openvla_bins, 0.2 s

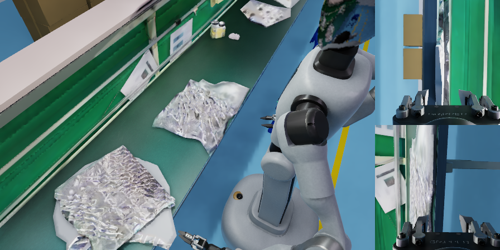R 413 -19 1424, -86 -8 50, 30 71 63, 49. L -28 449 1063, -89 -34 31, -2 -64 -77, 50. Camera 1119, 0 -64 -77

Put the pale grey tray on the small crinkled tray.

128 128 128 128 128 128 126 128 132 126 128 128 132 126
